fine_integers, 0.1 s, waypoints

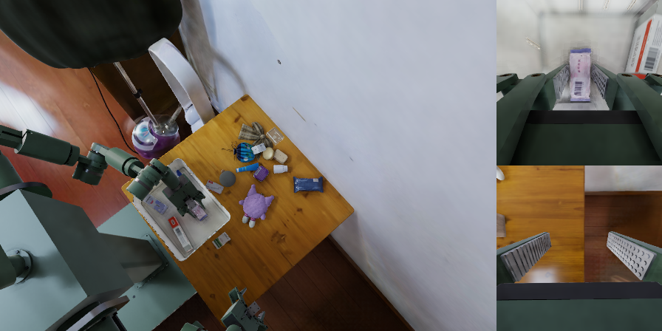R 313 -424 97, 30 1 -95, 1 -100 -1, 85. L 352 -46 29, 0 -30 -95, -100 -4 2, 40. Camera 391 -299 1239, 18 21 -96, 77 -64 0
31308,-42449,9691,-30916,-55,-4806,8520,35201,-4601,2925,20907,-20098,3075,3971

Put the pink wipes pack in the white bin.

31308,-42451,9692,-30916,-55,-4806,8520,35164,-4655,2885,21077,-19981,3048,4372
